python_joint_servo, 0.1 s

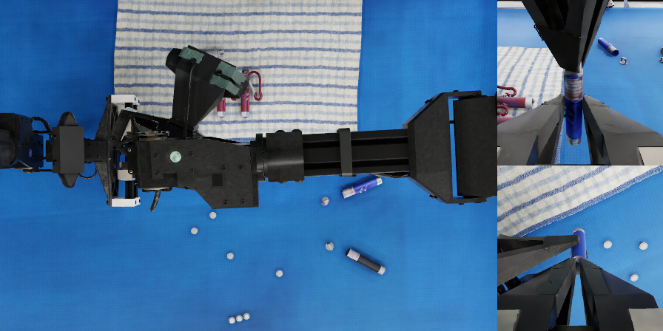R joints 2 40 -36 -5 89 118, 2 62 113, 10 -4 -99, -44 -90 0, 1. L joints 0 29 63 1 -92 -1, -1 72 75, -1 -100 -2, -100 1 0, 12. Camera -20 -14 860, 0 -1 -100, -2 -100 1
right.servo_j([0.040, 0.695, -0.636, -0.095, 1.558, 2.056])
right.gripper.move(0.001)
left.servo_j([0.001, 0.511, 1.098, 0.015, -1.600, -0.013])
left.gripper.move(0.012)

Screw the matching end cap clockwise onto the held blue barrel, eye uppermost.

right.servo_j([0.034, 0.743, -0.671, -0.083, 1.591, 2.256])
right.gripper.move(0.000)
left.servo_j([0.003, 0.507, 1.097, 0.019, -1.597, -0.013])
left.gripper.move(0.000)
